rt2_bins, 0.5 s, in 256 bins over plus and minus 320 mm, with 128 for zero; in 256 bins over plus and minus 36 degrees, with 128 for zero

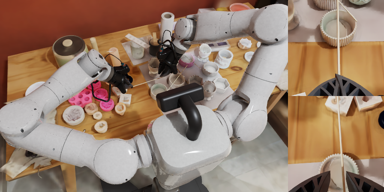R 379 -98 177, 0 42 -91, 100 -1 -1, 18. L 380 60 147, 3 -58 -81, -100 -5 0, 2. Camera -187 190 931, 52 -18 -83, -33 -94 0

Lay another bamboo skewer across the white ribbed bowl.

0 128 128 128 128 128 128 199 127 126 128 129 129 122 255
